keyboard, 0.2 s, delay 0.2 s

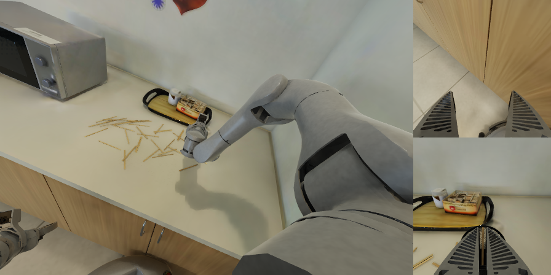R 137 534 736, 16 41 90, 98 0 -18, 13. L -393 817 238, -23 85 48, 89 -1 45, 119. Base. Head -33 45. Camera 641, 21 62 76, 95 -32 0

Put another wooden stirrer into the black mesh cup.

R> r9 s2 k3 q3
